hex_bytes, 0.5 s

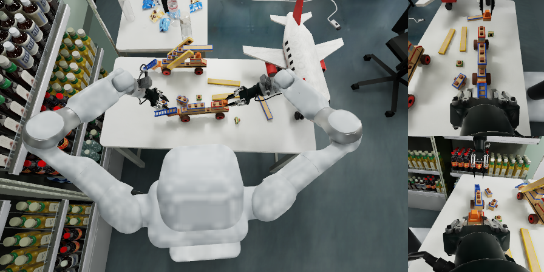R 102 1046 529, -83 55 -9, -11 -1 99, 31. L -191 1066 529, 50 87 5, 10 0 -100, 41. Camera 1216, -1 95 32, 100 1 0

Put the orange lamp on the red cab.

79F8308967BA8AF828FFF8008008008008008008A5
